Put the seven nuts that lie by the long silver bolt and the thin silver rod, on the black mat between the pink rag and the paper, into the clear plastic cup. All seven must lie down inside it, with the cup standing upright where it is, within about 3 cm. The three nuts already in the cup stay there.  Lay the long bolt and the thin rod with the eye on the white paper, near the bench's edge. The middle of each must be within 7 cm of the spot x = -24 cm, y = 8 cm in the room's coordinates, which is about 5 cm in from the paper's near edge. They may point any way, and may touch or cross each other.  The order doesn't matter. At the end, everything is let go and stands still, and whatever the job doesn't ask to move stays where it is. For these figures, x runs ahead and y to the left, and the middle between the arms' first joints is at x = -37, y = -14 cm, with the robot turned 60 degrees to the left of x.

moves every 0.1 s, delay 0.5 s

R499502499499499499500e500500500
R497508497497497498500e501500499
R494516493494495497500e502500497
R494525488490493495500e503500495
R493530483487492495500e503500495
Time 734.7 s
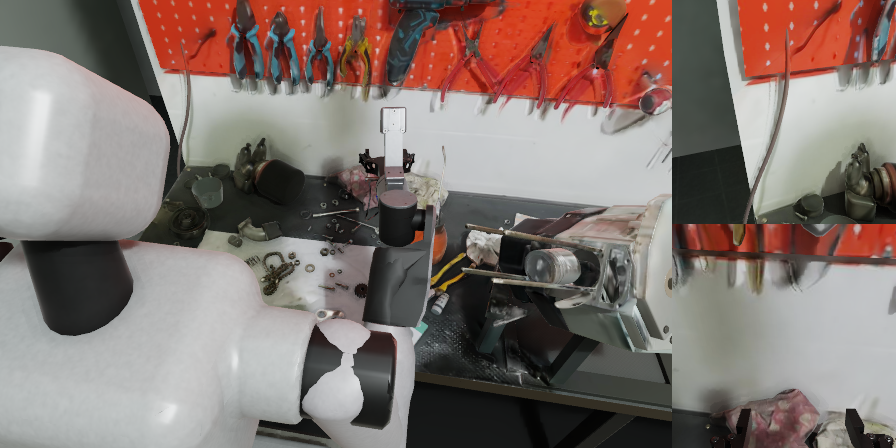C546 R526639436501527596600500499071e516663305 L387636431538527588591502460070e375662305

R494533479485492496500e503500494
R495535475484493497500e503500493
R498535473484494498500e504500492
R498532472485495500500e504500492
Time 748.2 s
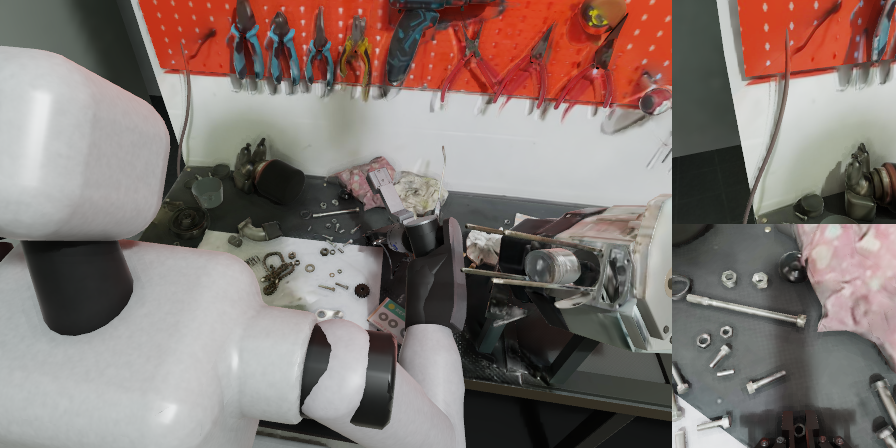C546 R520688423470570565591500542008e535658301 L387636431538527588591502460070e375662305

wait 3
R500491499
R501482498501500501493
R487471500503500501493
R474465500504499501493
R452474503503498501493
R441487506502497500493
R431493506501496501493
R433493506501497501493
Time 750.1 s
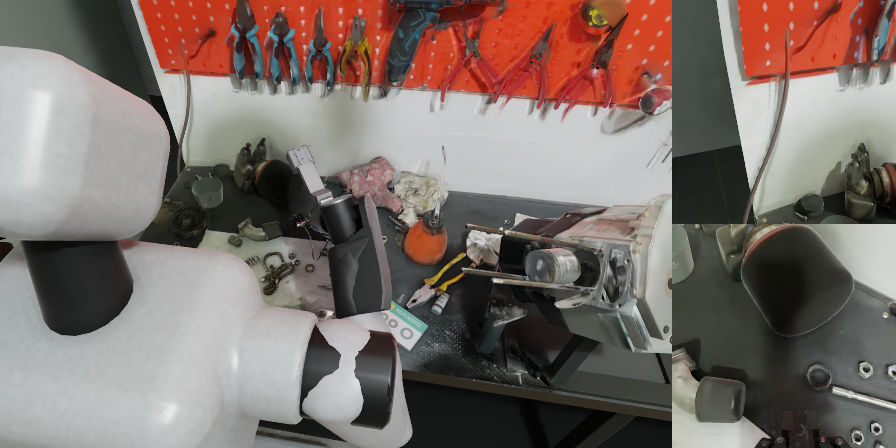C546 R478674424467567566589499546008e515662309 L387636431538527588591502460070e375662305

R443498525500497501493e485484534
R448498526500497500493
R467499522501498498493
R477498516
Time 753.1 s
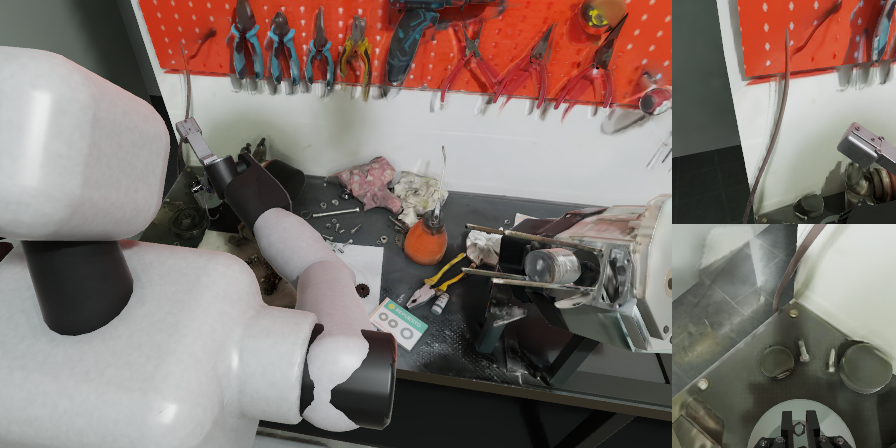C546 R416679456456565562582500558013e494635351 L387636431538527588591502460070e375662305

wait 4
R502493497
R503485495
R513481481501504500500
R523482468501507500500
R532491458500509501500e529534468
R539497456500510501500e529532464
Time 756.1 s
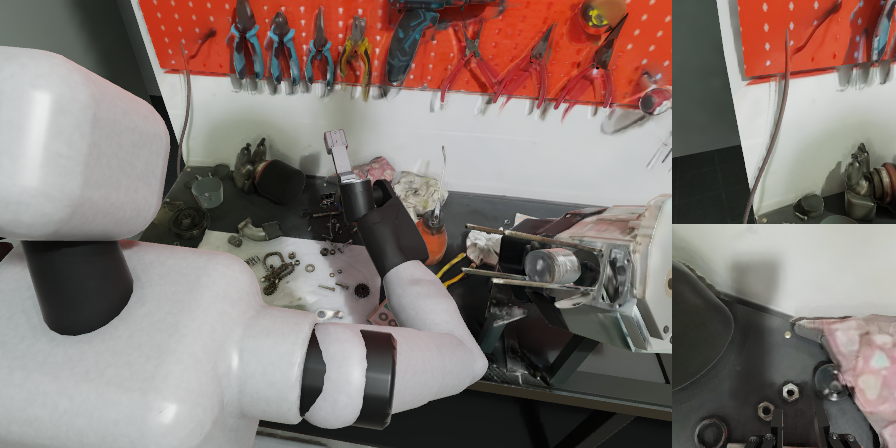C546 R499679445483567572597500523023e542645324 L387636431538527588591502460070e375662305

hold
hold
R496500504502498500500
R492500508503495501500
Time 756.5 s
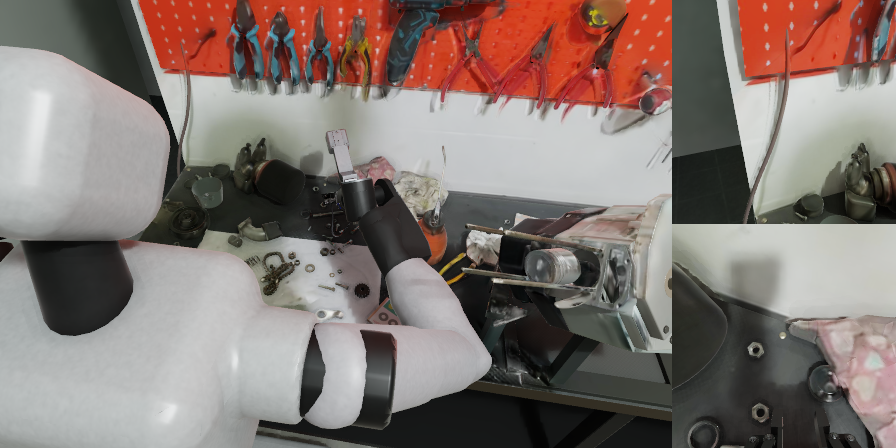C546 R500679446483567572597500523023e543644324 L387636431538527588591502460070e375662305

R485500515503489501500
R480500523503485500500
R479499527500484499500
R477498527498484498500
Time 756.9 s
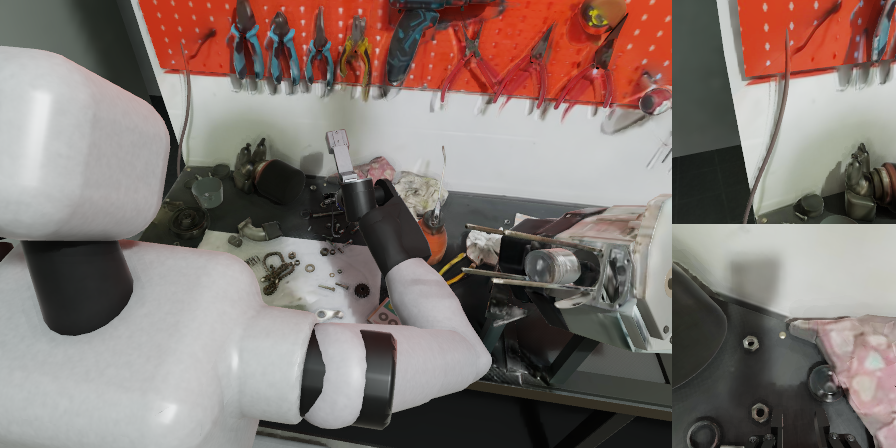C546 R500679446483567572597500523023e543644325 L387636431538527588591502460070e375662305

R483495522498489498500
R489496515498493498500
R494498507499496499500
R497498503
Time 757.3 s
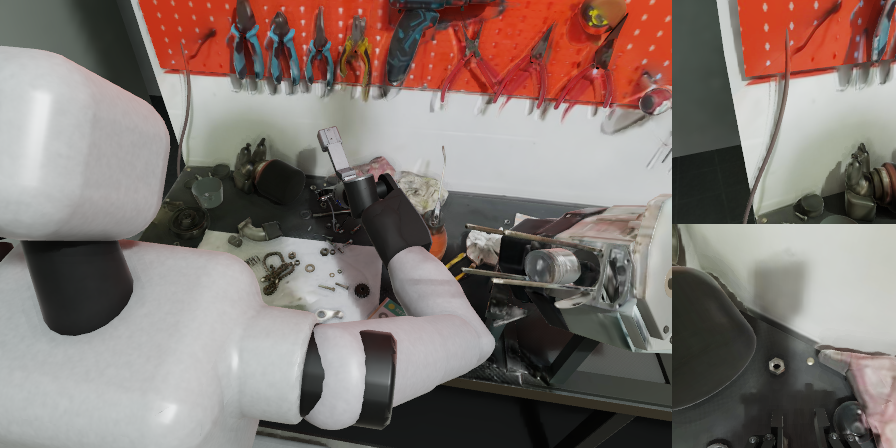C546 R493680452470564570592500539023e543639330 L387636431538527588591502460070e375662305

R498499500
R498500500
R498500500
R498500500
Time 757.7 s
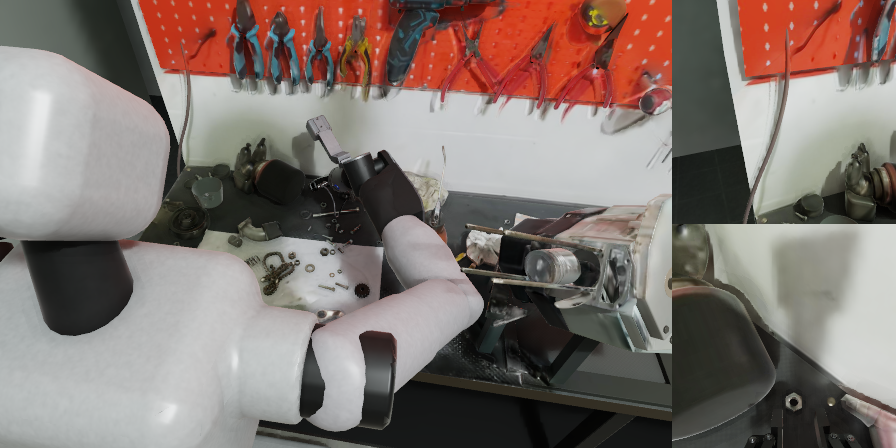C546 R487680459462567563585500552023e540633341 L387636431538527588591502460070e375662305

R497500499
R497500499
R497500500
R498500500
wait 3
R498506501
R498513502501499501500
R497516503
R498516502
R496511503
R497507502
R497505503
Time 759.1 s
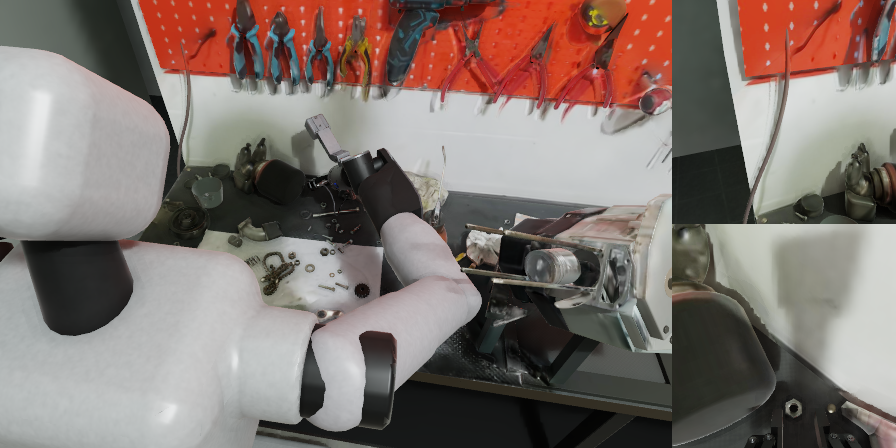C546 R486680460461566564585499553023e539632342 L387636431538527588591502460070e375662305

R497504505
R496504505
R497502503
R497501502
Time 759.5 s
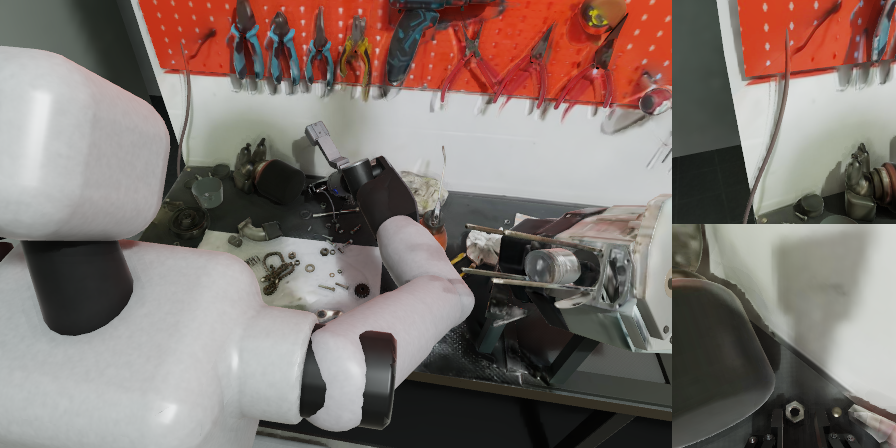C546 R486685461460566563585500553023e537633343 L387636431538527588591502460070e375662305

R497501503
R498501502
hold
R500500500500500500477
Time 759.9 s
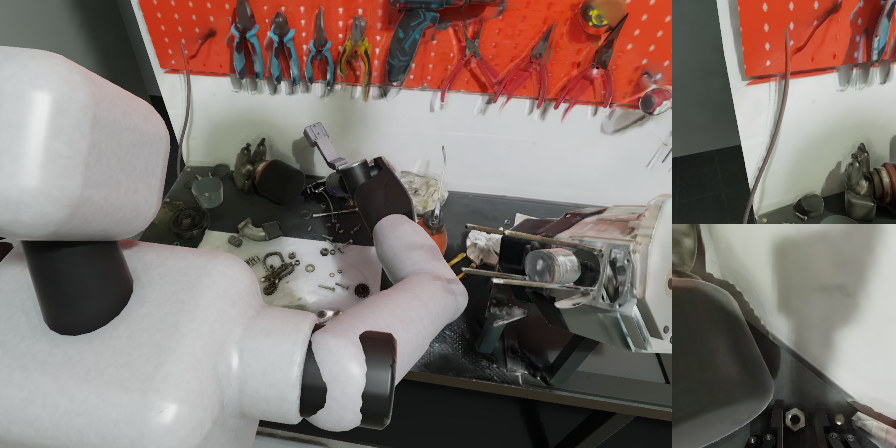C546 R485687463460566563585500553023e535633344 L387636431538527588591502460070e375662305

R499500500500500500477
R499500500500500500487
R499500500500500500487
R500500500501500500487
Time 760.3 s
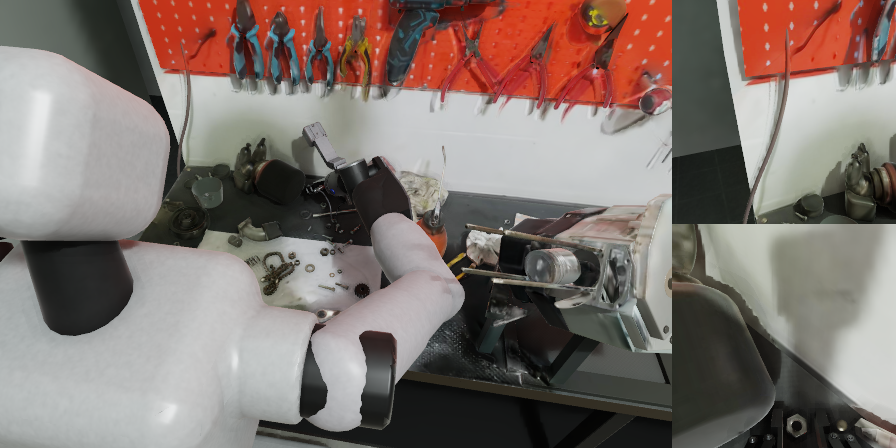C546 R484687464460566563585500553023e534633345 L387636431538527588591502460070e375662305

hold
hold
hold
hold
hold
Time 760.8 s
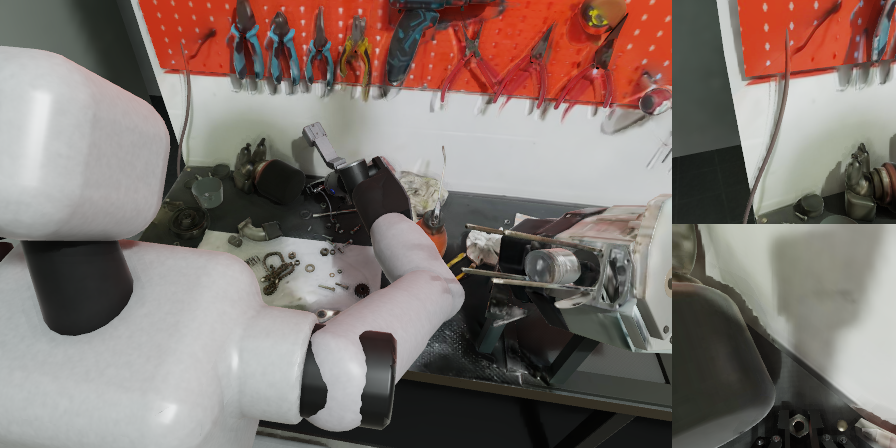C546 R484687464460566564584500553014e534633345 L387636431538527588591502460070e375662305

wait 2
R503494495
R507488489
R511479475500502501490
R513473462500504501490
R503476450500504500490
R493481444500504500490
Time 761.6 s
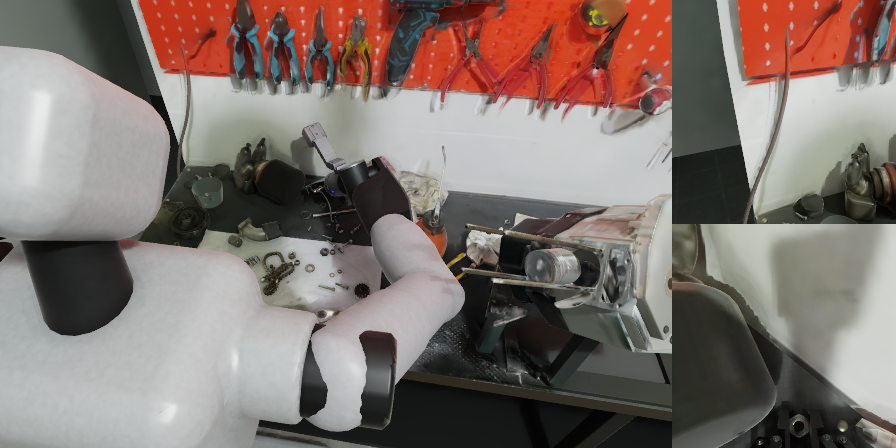C546 R484687463460566564584499554014e535633343 L387636431538527588591502460070e375662305

R468488451e497526470
R452493461e481528484
R436494471500498502490
R434495478500497502490
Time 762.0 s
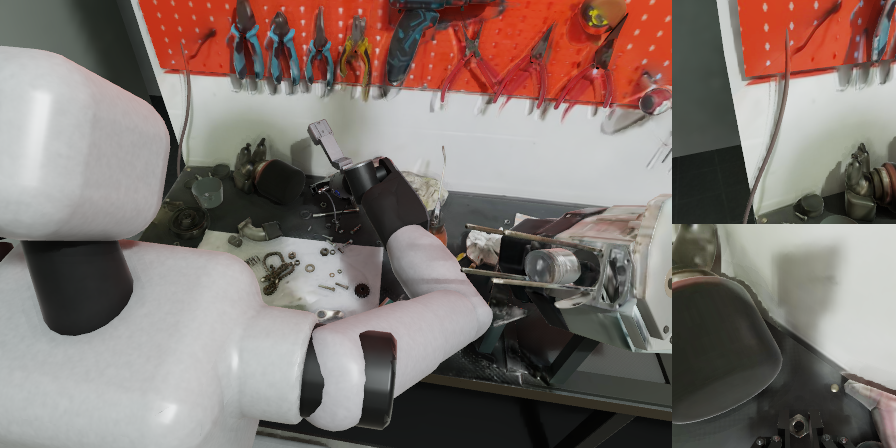C546 R488678453463566566587499550014e543636335 L387636431538527588591502460070e375662305

R432496488500496502490
R431498494500496502490
R433498506500496501490
R434498515500496501490
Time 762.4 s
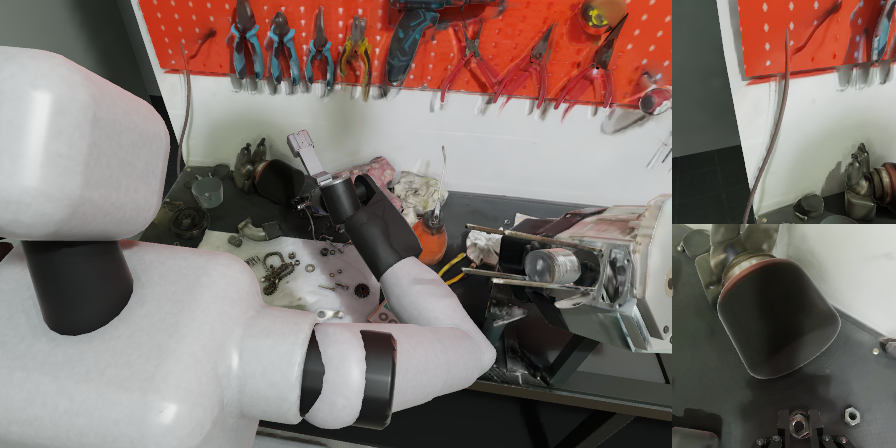C546 R477673435466566567589498546014e543644325 L387636431538527588591502460070e375662305

R441498523500497501490
R447499525500497501490
R463499520e479482527
R475499514e489484520
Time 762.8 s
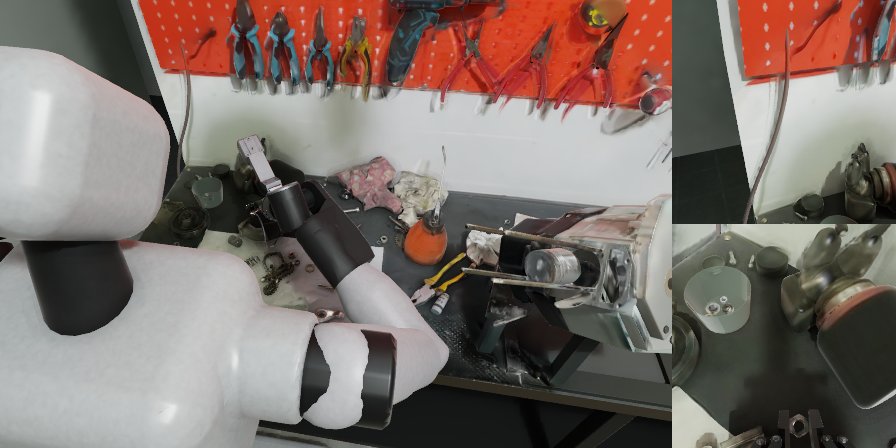C546 R452672431463565566587499550014e528650329 L387636431538527588591502460070e375662305

R490499508
R494498502
R498499500
R498499500
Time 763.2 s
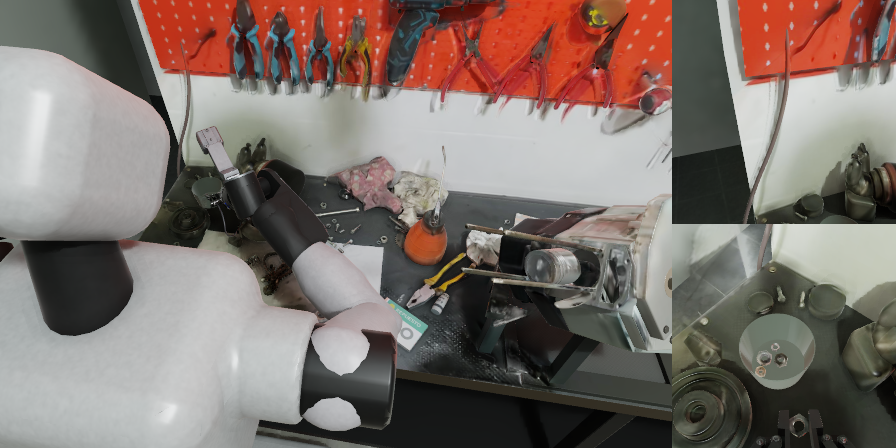C546 R431673439459565564585501553014e513648340 L387636431538527588591502460070e375662305

hold
hold
hold
hold
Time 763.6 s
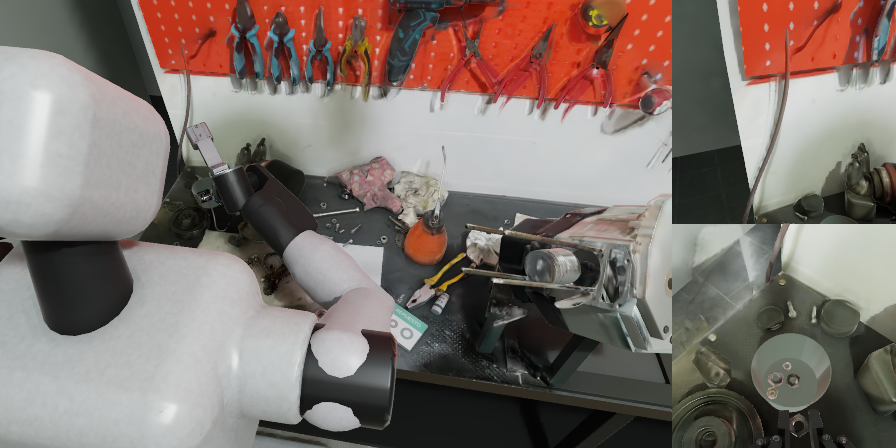C546 R427672442459565565585500553014e510644344 L387636431538527588591502460070e375662305

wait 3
R494501507501498500490
R489501515
R483502527500497499490
R476502534500496500490
R482509529
R489518519
R496516508e493491506
R499507502e501493505
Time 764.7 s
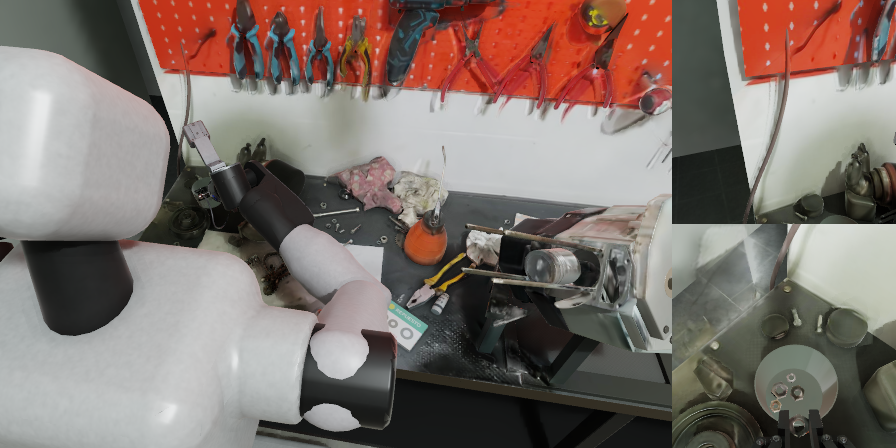C546 R423673445457565563583500555014e508641347 L387636431538527588591502460070e375662305

R502499502501499499514
R504501502501500499511
R503500502500500499509
R502501501
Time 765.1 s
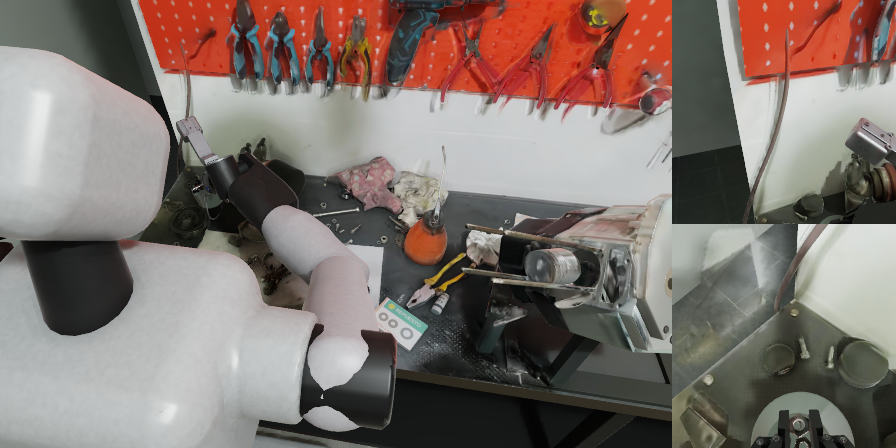C546 R416678454455564562582501558014e500634353 L387636431538527588591502460070e375662305

hold
hold
hold
hold
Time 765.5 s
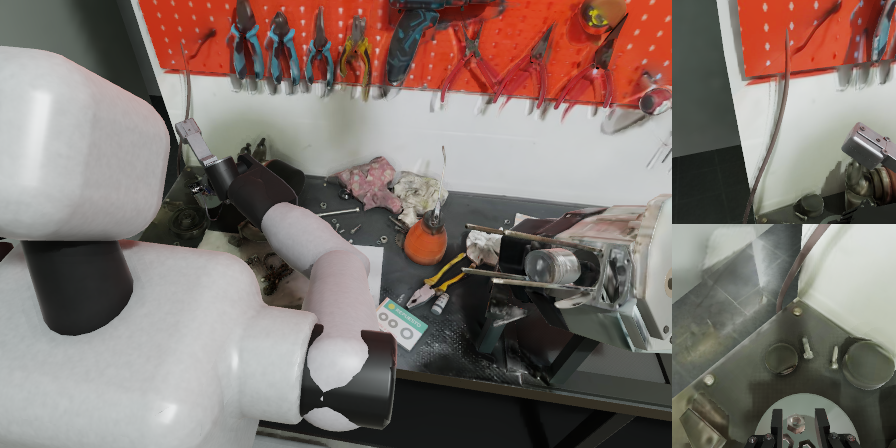C546 R416679455455564562581500558024e500632354 L387636431538527588591502460070e375662305

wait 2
R502491497
R504483494
R517480480501505501500
R528483467501510501500
R538493457499510501500
R544498456499509501500
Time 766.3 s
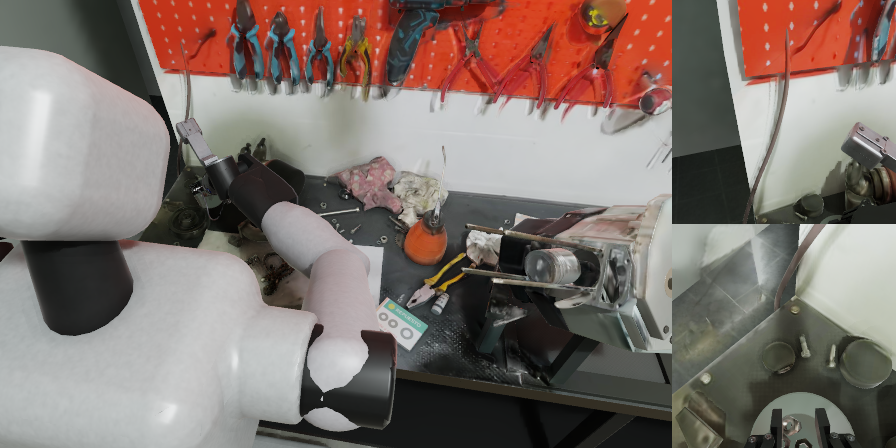C546 R416678455456565562581500558024e501633354 L387636431538527588591502460070e375662305

R552502461499507501500
R554504463499505501500e545517463
R561504474500506500500e548507467
R564504481500506499500
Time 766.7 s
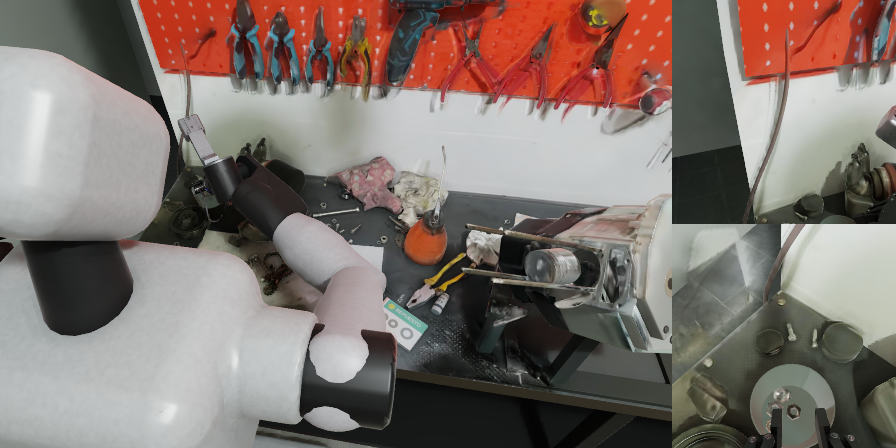C546 R424671446462564566586499551024e509639348 L387636431538527588591502460070e375662305

R567505494499505499500
R567506503498504499500
R567507514498505499500
R565508520499505499500
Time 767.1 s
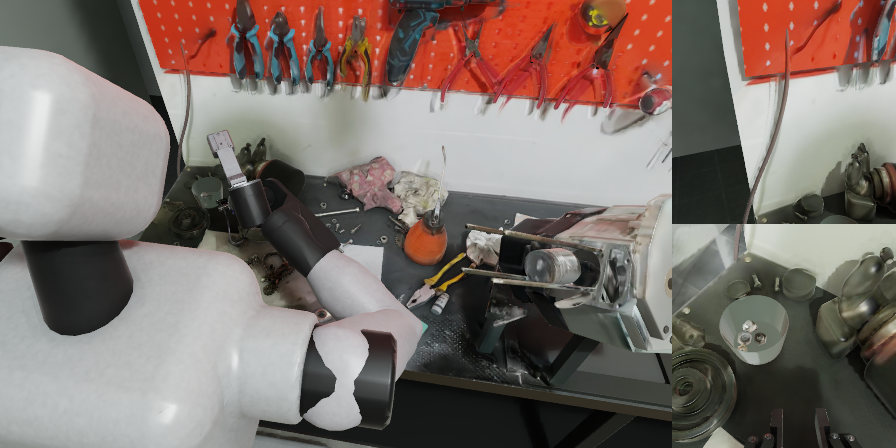C546 R444671432467565569590500543024e523648335 L387636431538527588591502460070e375662305

R560512526499505498500
R555514528500505498500
R537512522500504499500
R525510515499503499500
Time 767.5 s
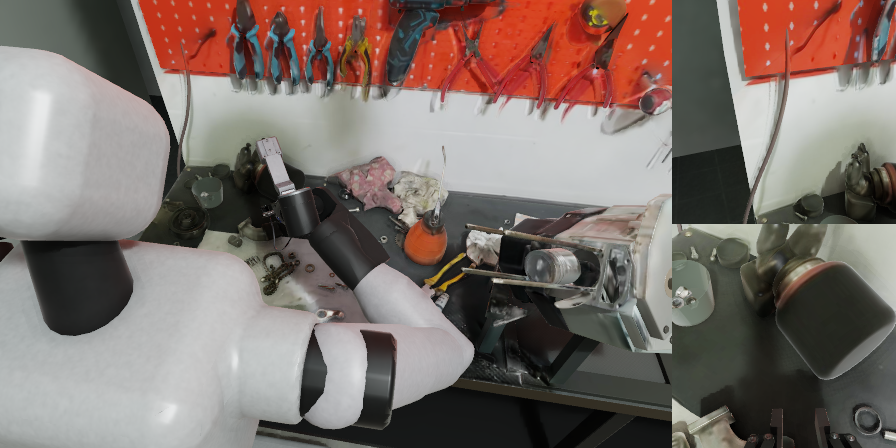C546 R468673430471566569592501538024e539646326 L387636431538527588591502460070e375662305

R511505507
R505501503
hold
hold
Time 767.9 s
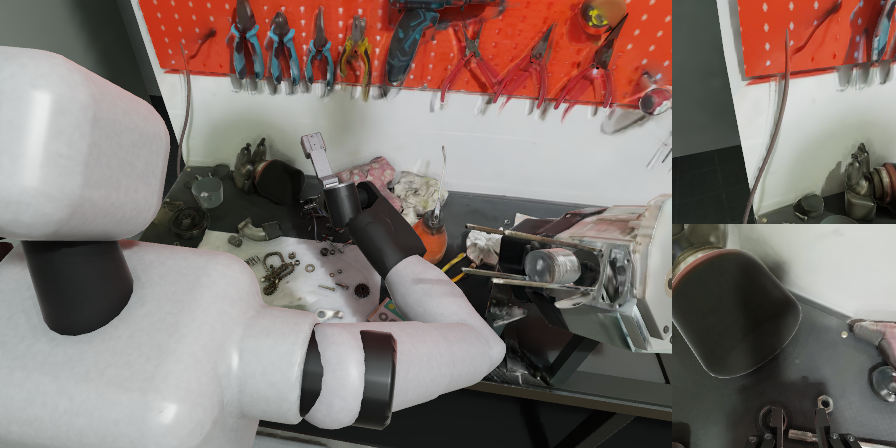C546 R488677440475567570594500533024e547640325 L387636431538527588591502460070e375662305

hold
R499505506
R497509510499499499500
R495510510498499499500
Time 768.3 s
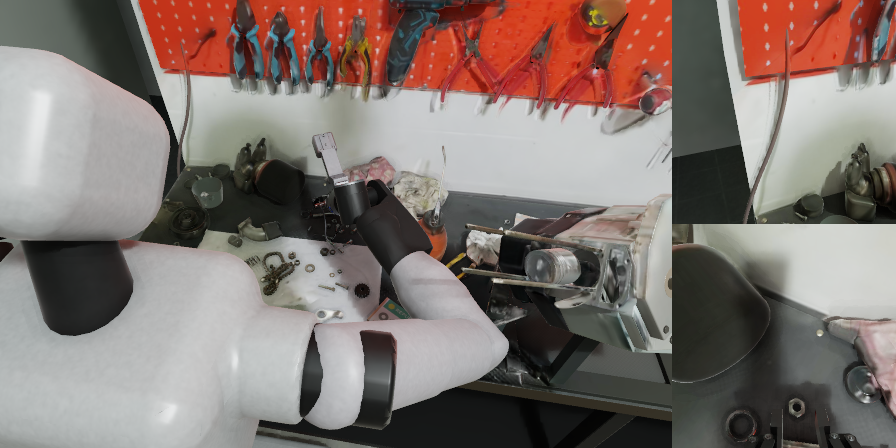C546 R493679443477567570595500531024e547639327 L387636431538527588591502460070e375662305

R496508508
R497508505
R497508503499500500500
R498507502
R497506503
R498506502
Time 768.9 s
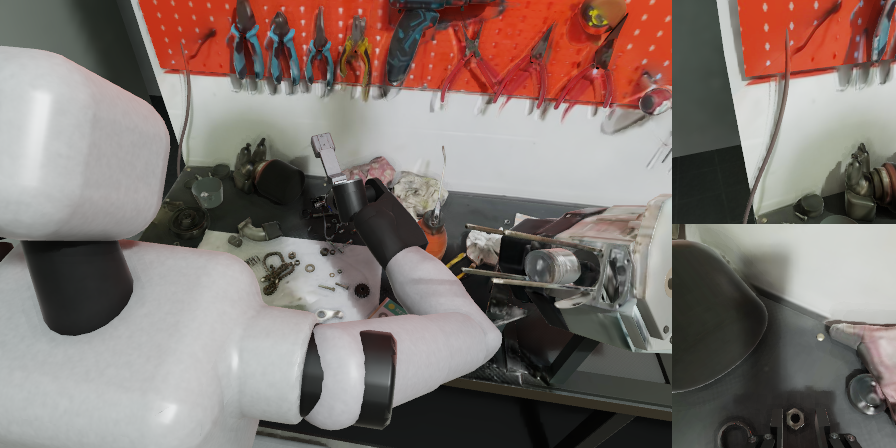C546 R492683446477569569595499532024e546639329 L387636431538527588591502460070e375662305

R498504501
R499503500
R499502500
R499502500
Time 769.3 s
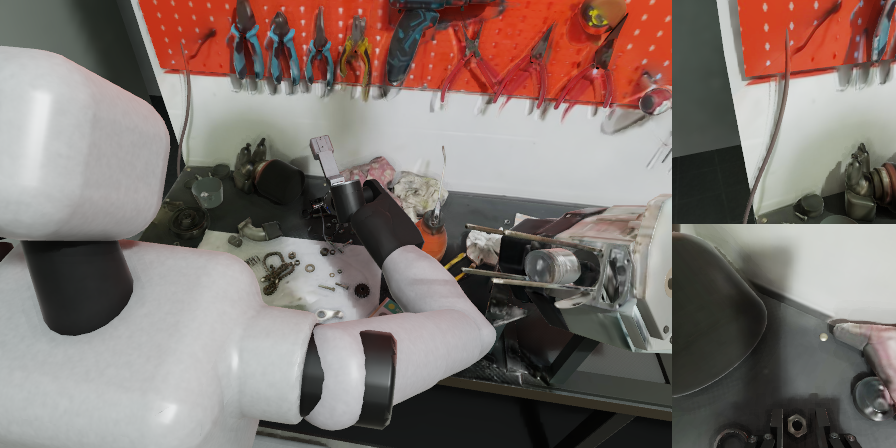C546 R491686447478569569595499532024e544639330 L387636431538527588591502460070e375662305

R498501500499499500476
R498500500499499500476
R499499500500500500486
R499500499500500501487
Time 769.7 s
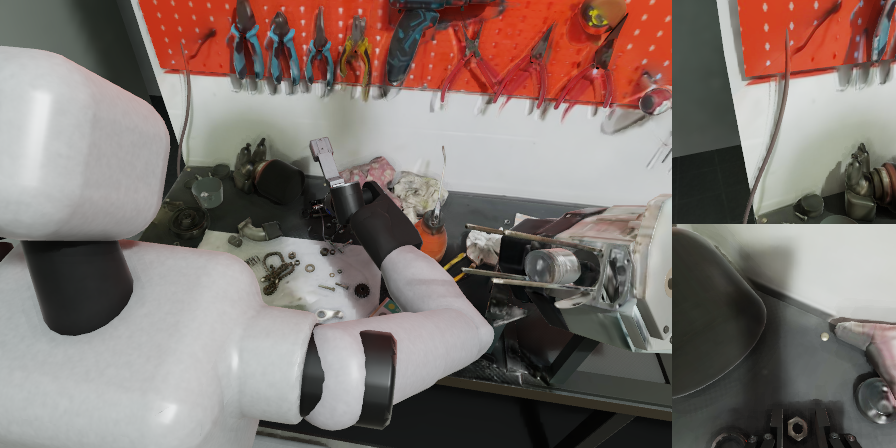C546 R491687448478569569595499532024e544639331 L387636431538527588591502460070e375662305

R499500499500500501487
hold
hold
hold
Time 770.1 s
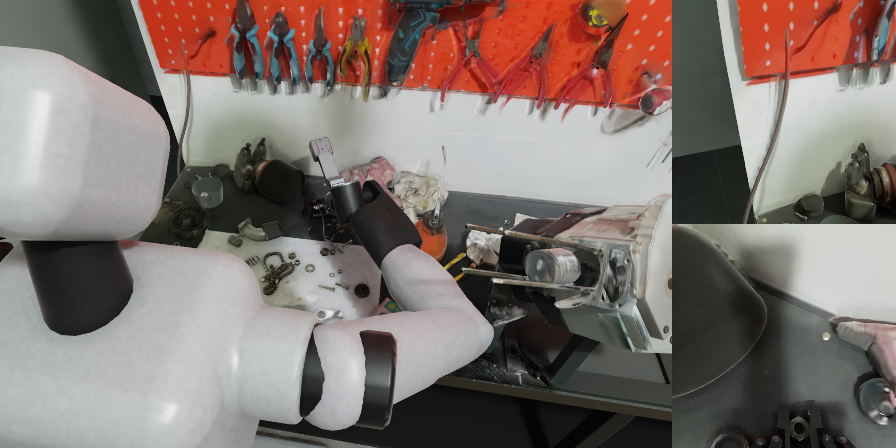C546 R491687448477570568595499532014e544639331 L387636431538527588591502460070e375662305

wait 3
R500491499
R500482498501500500490
R493469486503499501490
R486462475504497501490
R468474466503495501490
R455487464502494500490
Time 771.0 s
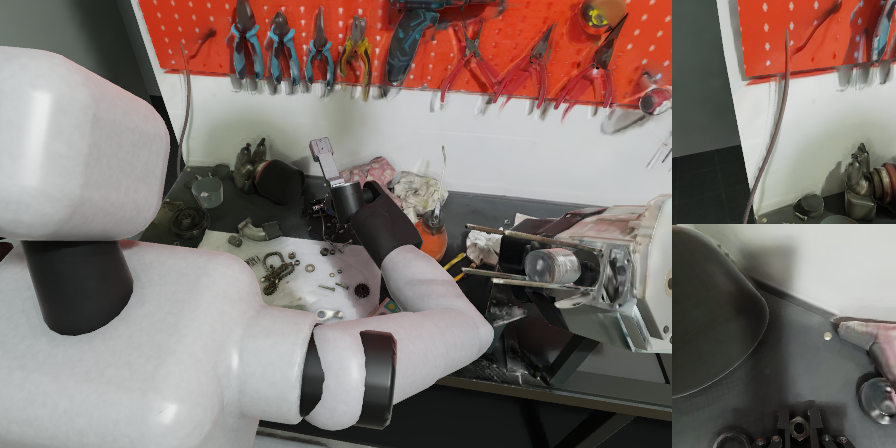C546 R491687447477570568595500532014e544639331 L387636431538527588591502460070e375662305

R441495469500493501490
R435495477500492501490
R431496489501492501490
R431497497501493501490e460512521
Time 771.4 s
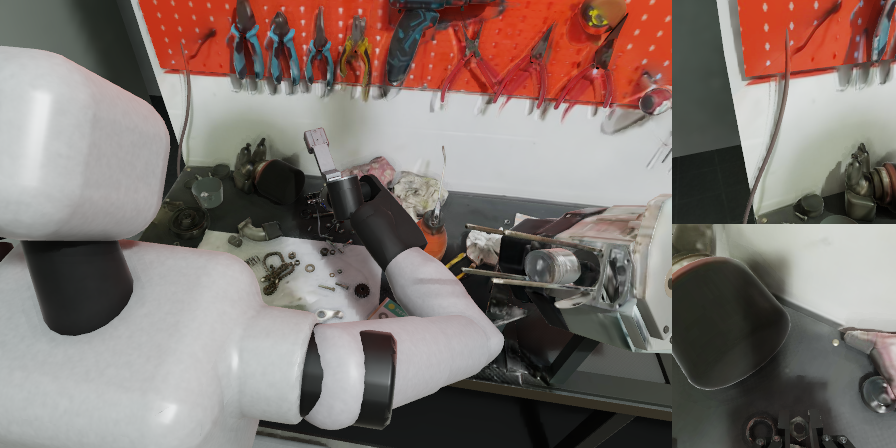C546 R487675441475567570594500534014e546640328 L387636431538527588591502460070e375662305

R433498509500494501490
R433498518500494501490
R441498525501494500490
R446499527501494500490
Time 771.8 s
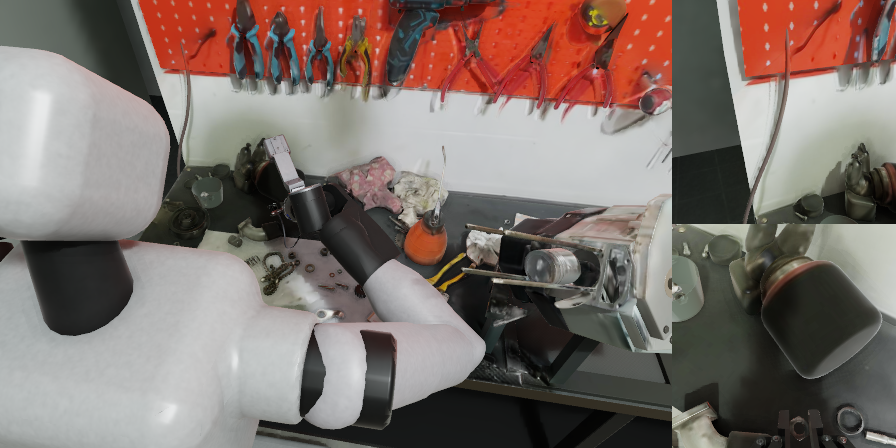C546 R466672430469566568591499542014e540644328 L387636431538527588591502460070e375662305

R462499522501496500490
R474499515
R488499508
R495499503
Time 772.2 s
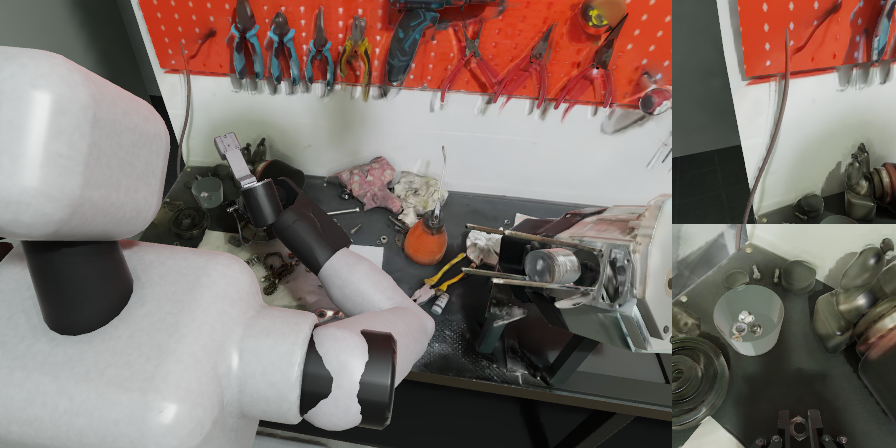C546 R441672434462565566587500549014e524646337 L387636431538527588591502460070e375662305

hold
hold
hold
R493500505500498500490
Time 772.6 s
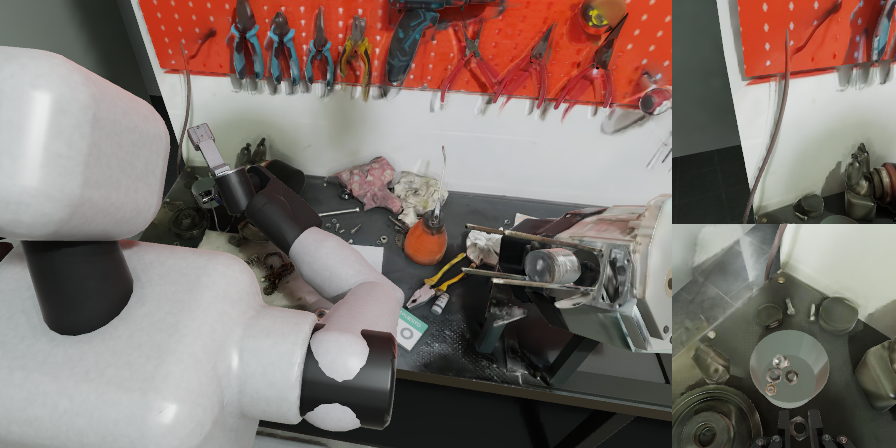C546 R427672441459565565585500553014e514642345 L387636431538527588591502460070e375662305

R487501510
R480503519501497499490
R474505524501495499490
R481511519500497499490
R489517513
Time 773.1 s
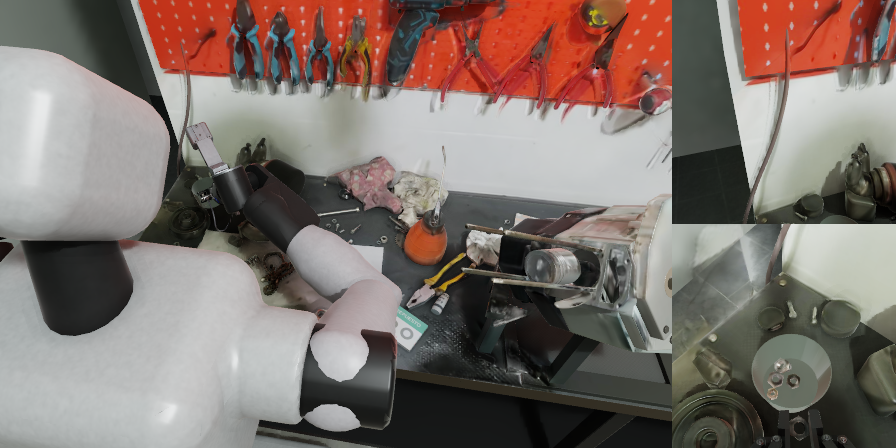C546 R426672442459565564584500554014e512641347 L387636431538527588591502460070e375662305

R495515505
R498507501
R499500500500500500514e503495503
R499500500500500500506e504495503
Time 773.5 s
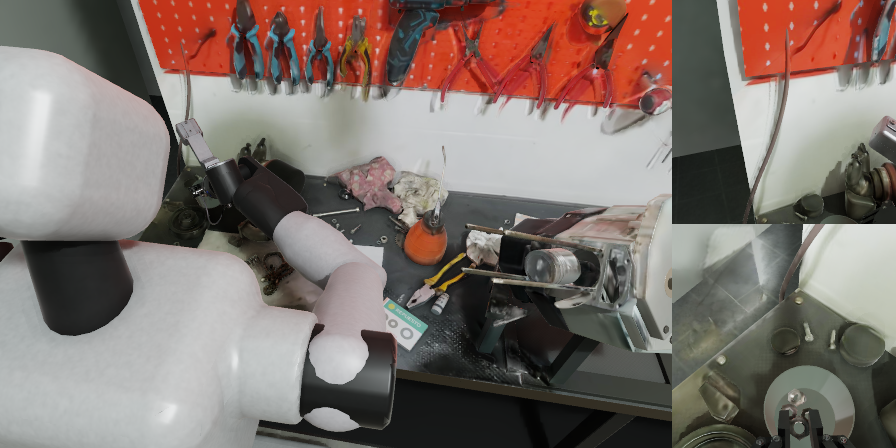C546 R418675449456564563582500558014e506636351 L387636431538527588591502460070e375662305

R503499502
R502500501
hold
hold
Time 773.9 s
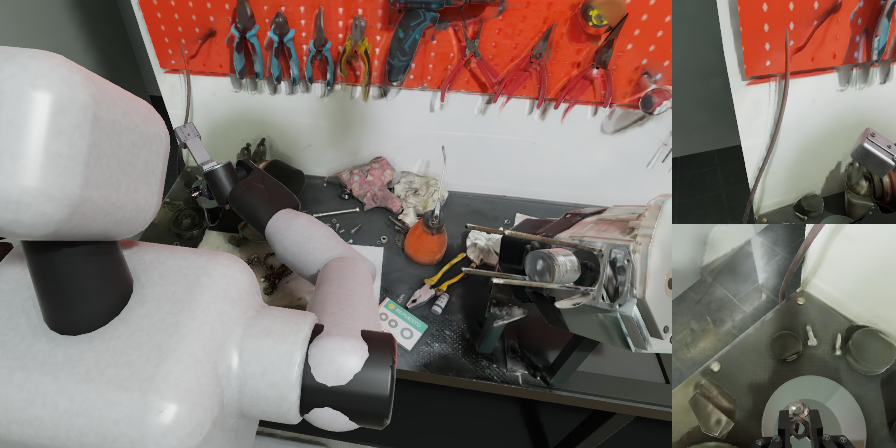C546 R416679451456565562582500558014e502634353 L387636431538527588591502460070e375662305

hold
hold
hold
hold
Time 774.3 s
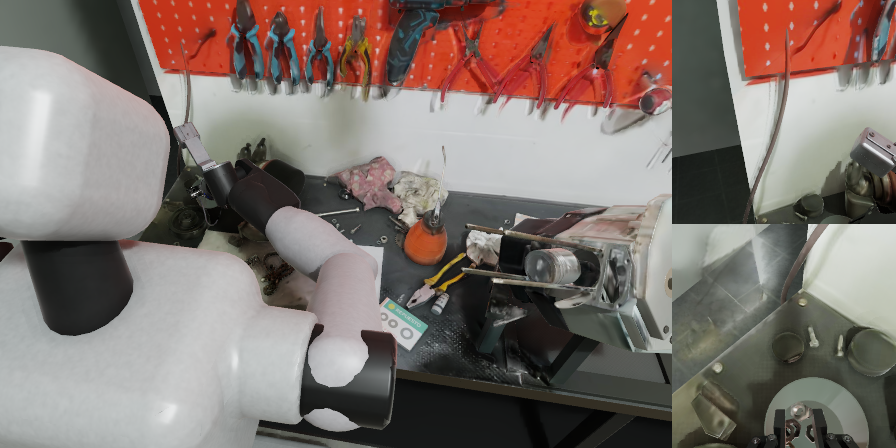C546 R416679451456565562582500558020e503633353 L387636431538527588591502460070e375662305

hold
R503492497
R504484495
R517480484501505501500
R530480474501511501500
R537491468499516501500
R537497468499519502500
R536502469499519502505
R535504471499519502505e502526469
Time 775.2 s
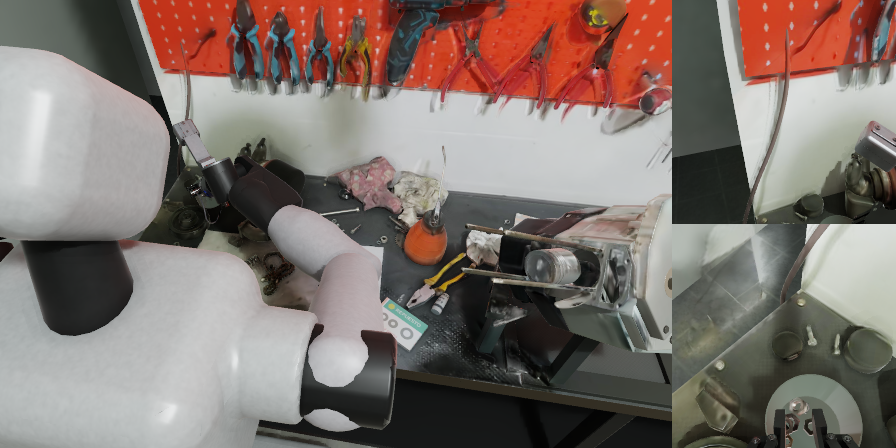C546 R418675449458565563583499556019e505635352 L387636431538527588591502460070e375662305

R538505473499520502500e501522470
R541504475500520501500
R547506476499520501500
R552507478499520501500
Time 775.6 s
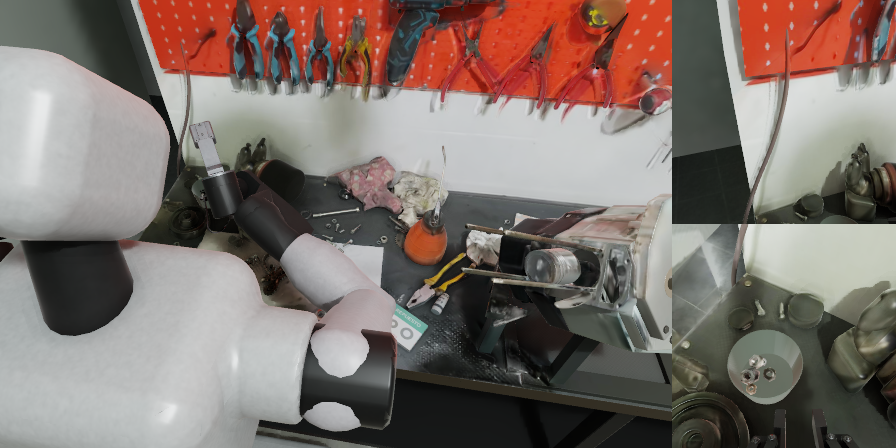C546 R434670439474564572594498535020e511646342 L387636431538527588591502460070e375662305

R557508481499519501500e497518464
R559509483499518501500e494517462
R560512484498517502500
R560511486499516501500
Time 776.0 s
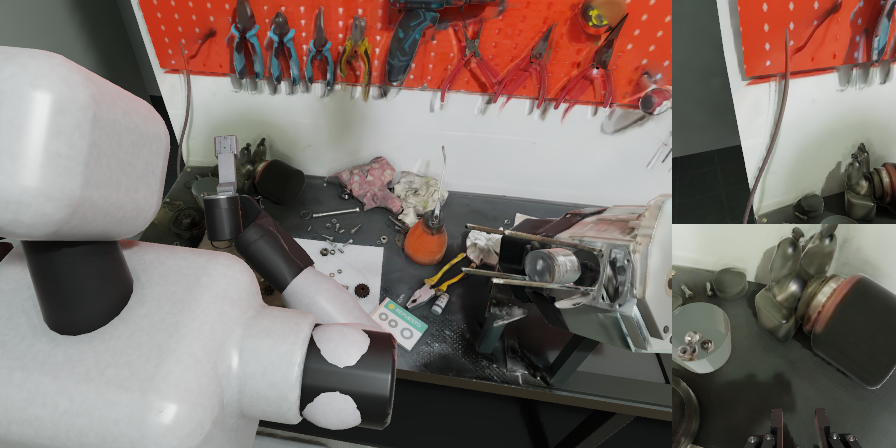C546 R451670429496564577600499507024e511655330 L387636431538527588591502460070e375662305

R563509488499516500500e497508472
R563509489499516500500e489508472
R560512487499516502500
R561510487499516502500
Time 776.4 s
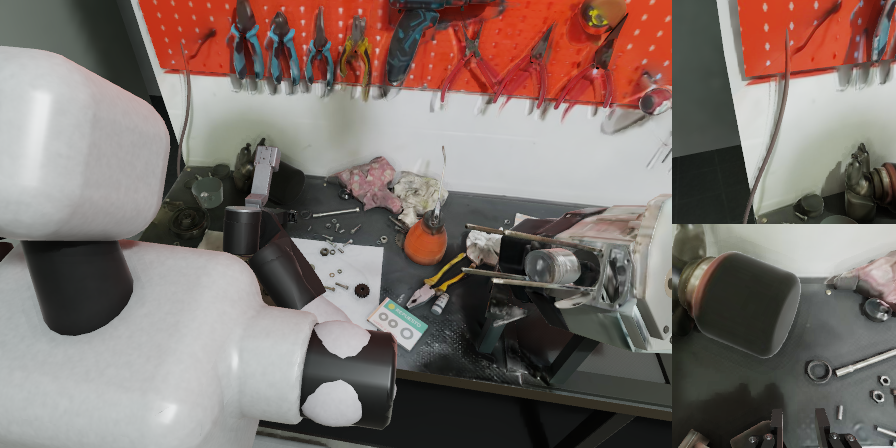C546 R474673423515564575598499480024e511661317 L387636431538527588591502460070e375662305

R559508489499515501500e491503485
R556507490500514500500e485504488
R537509491499510502500
R525507493499507501500
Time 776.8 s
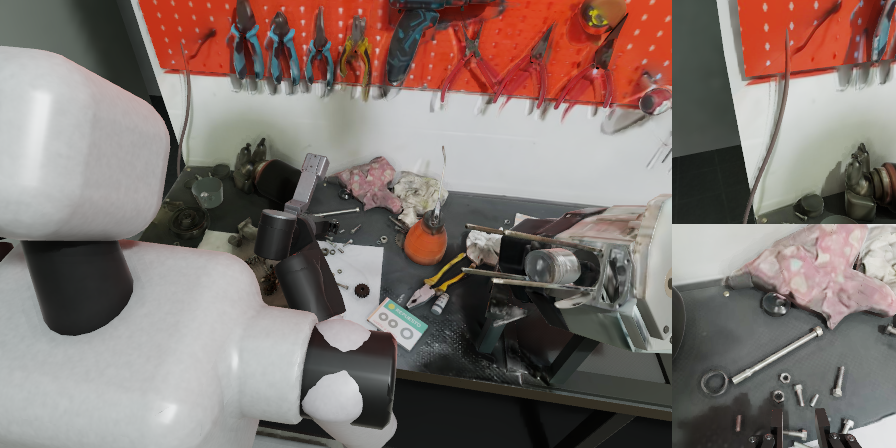C546 R499675419531565570591499459024e511664308 L387636431538527588591502460070e375662305

R511503497500503501500
R505502498e494501498
R502502499e494501499
R499502499
